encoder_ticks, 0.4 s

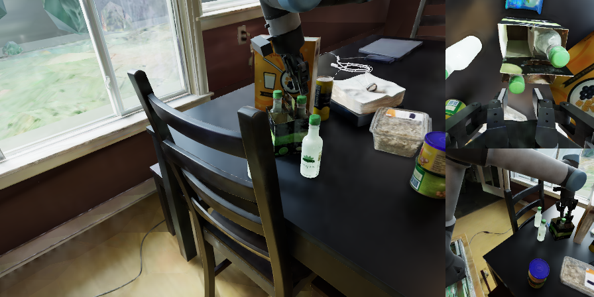R joints -193 -59 80 -109 -108 -86, 672 -100 196, -10 -30 -95, 96 -29 -1, 35. Camera 96 396 482, 77 -34 -53, -45 -89 -8
-152,1372,2957,807,820,1065,35

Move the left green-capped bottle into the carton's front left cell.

-117,1462,2795,889,821,1103,43
